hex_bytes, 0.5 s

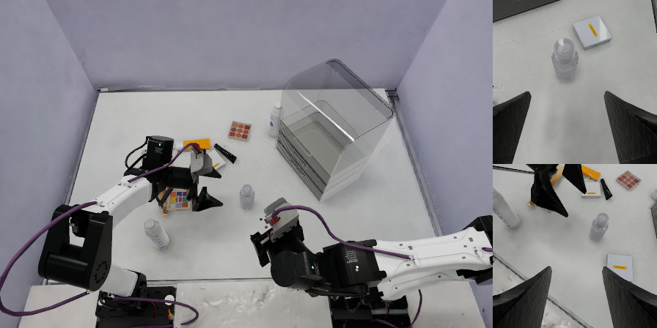R 43 712 263, -53 35 77, 82 -3 58, 57. L -73 823 424, 94 33 8, 10 -4 -99, 86. Camera 951, 0 85 52, 100 -1 0

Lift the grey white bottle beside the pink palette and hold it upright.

7C47E58338037FD80B5977B27F88248097F27F6000
